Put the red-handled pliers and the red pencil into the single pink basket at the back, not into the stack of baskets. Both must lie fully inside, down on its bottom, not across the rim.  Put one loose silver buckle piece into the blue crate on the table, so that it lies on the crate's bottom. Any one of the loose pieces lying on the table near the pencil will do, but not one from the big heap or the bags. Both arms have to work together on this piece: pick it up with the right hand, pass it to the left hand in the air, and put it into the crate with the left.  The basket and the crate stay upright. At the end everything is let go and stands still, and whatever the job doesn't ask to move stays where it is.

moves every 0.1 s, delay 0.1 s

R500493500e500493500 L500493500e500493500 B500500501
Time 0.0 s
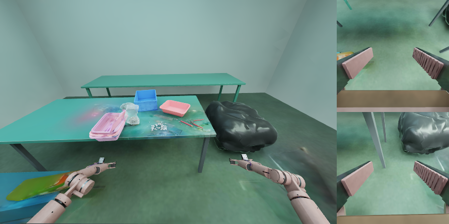C532 R619687382502568573600497499081e619628255 L390690379499570571600501500082e386628254 E500534

R499485501e499486500 L497487498e498486499
R499481501e499482500 L496484498e498482499
R500481501e500482500 L498484499e499482499
R500482501e500483500 L498484499e499482499
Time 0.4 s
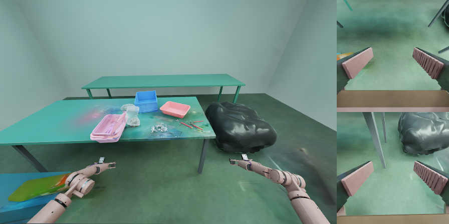C532 R618684382503568573600497499081e617627256 L390688381500570571600501499082e384627257 E500534

R500483500e500483500 L498484499e499483499
R500483500e500483500 L498484499e499483499
R500482500e500482500 L498484499e499482499
R500482501e500482500 L497483499e499482499
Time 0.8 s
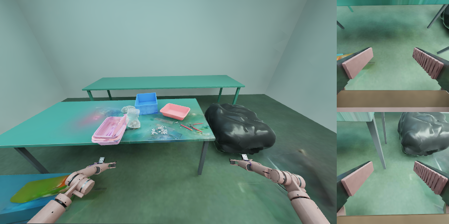C532 R617684382503568573600497498081e615627255 L388688382500570571600501499082e382627257 E500534

R500482501e500483500 L498483499e499483500
R500482500e499483500 L499483499e499483500
R500483500e499482500 L499483500e500482500
R500483500e500482500 L499483500e500482500
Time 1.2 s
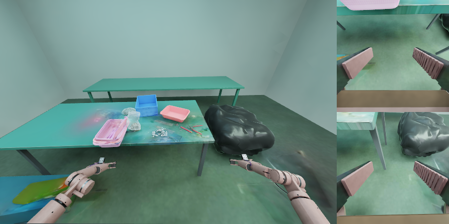C532 R619685381502568573600497499081e618628255 L391689380500570571600501500082e386628255 E500534

R500482500e500483500 L498483499e499483499
R499482500e500483500 L498483499e499483499
R500484501e500484500 L499486500e499484500
R500491501e500491501 L499493500e499491500
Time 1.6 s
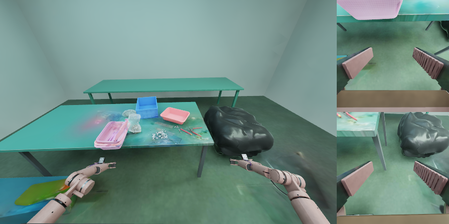C532 R616685381503568573600497498081e615629254 L388689381500570571600501499082e382629256 E500534

R500497500e500498500 L499498499e500498499
Re500500500 Le500500499
Re500500500 Le499500499
Re500500500 Le499500499
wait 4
R495498495499500500500 L500495501
R490496489497500500500 L500490502
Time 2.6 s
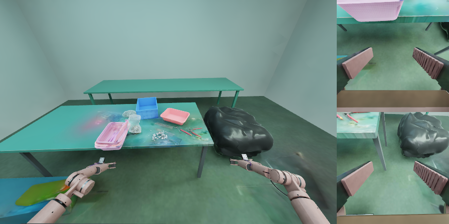C532 R618688381503568573600497499081e615631253 L390691380500570571600501500082e384631256 E500534

R478491477495500500500 L502479504502500500500
R468486467493500501500 L503470505503500500500
R461484459491500501500 L504460507503500500500
R457482455490500500500 L504452509504500500500
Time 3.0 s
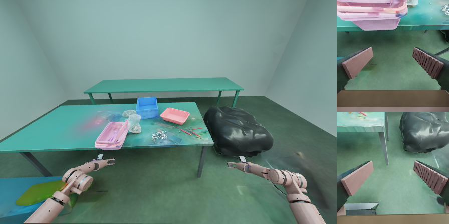C532 R605683367502576565600498499081e606631249 L390679382499569573600501500082e384630257 E500534

R454481455490500501500 L505448510505501499500
R454480455490500501500 L505447510504501499500
R455481455490500501500 L505447510504500500500
R455481455490500501500 L505446511505500500500
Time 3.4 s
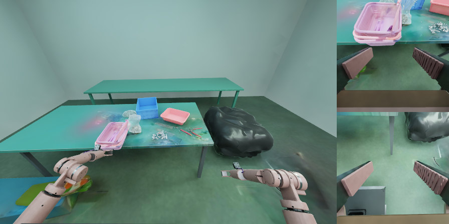C532 R585676345502586551600498500081e590629244 L392657385500564577600500500082e383630263 E500534

R454480455490500501500 L505447511505500500500
R453480455490500502500 L505448510504500500500
R458482459491500502500 L505456509504501500500
R463484464492500501500e489494505 L504463508504501500500
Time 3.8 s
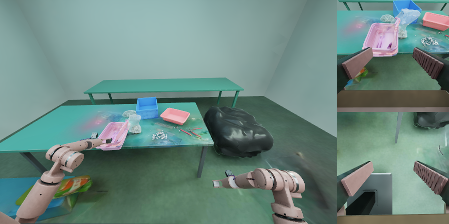C532 R566668325501593536600499499081e576625242 L394635390501559581600500499082e384628273 E500534

R474489476494500500500e502501512 L502476505
R484492488497499500500 L502485504
R493496494 L501493502
R498499499e504502502 L500497501
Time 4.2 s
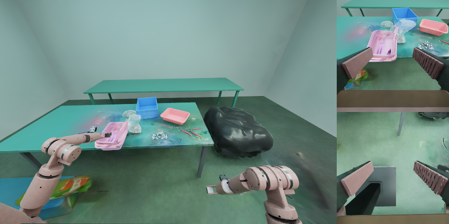C532 R558664318500595530600500499081e574624244 L395629391501558582600500499082e384627278 E500534

Re505502502
hold
hold
hold
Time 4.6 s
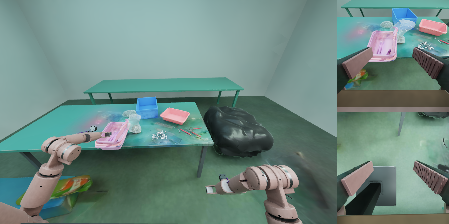C532 R558664318500595530600500499081e574624245 L395629391501558582600500499082e384627280 E500534

B505500500
B510501500
B515501500
B518501500
B519501500
B519501500
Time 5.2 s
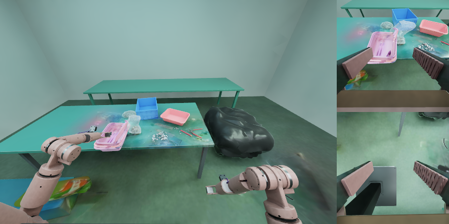C531 R558661318500595530600500499081e573620244 L394625390501558582600500499082e383623278 E500534

B519501500
B519501500
B519502500
B519502500
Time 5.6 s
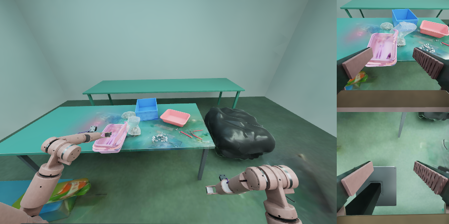C532 R558662324500595530600500499081e574622251 L394626396500558582600500500082e384624284 E500534

B519502500
B519502500
B519501500
B518501500
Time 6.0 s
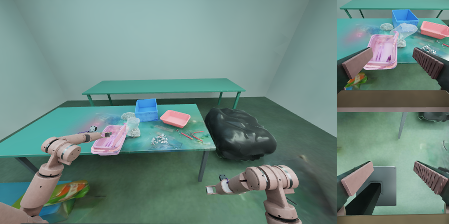C532 R558668317500595530600500499081e573627243 L394632390501558582600500499082e383630278 E500534

B518501500
B518502500
B519502500
B519502500
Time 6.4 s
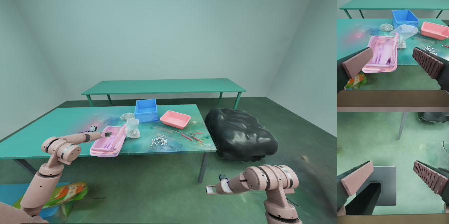C531 R560658322501595530600500498081e575617248 L396622395501558582600500499082e385620283 E500534

B519502500
B519501500
B519501500
B519501500
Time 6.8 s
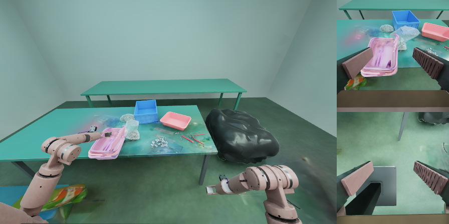C532 R556661317500595530600500499081e572621244 L393626390501558582600500499082e382624278 E500534

B519502500
B519502500
B519502500
B519502500
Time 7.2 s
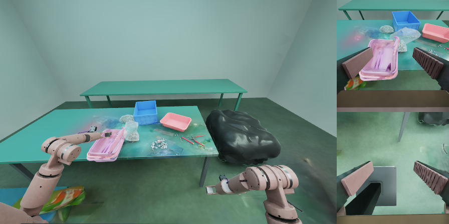C532 R560662322500595530600500500081e577622249 L395627393500558582600500500082e386625281 E500534

B519501500
B519501500
B518501500
B518502500
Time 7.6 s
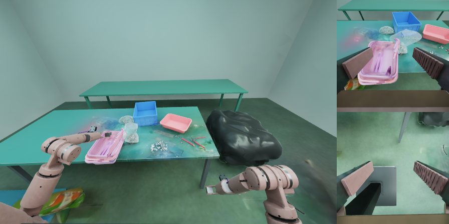C532 R557664319500595530600500499081e573624245 L394629391501558582600500499082e383627279 E500534

B518502500
B519502500
B519502500
B519501500
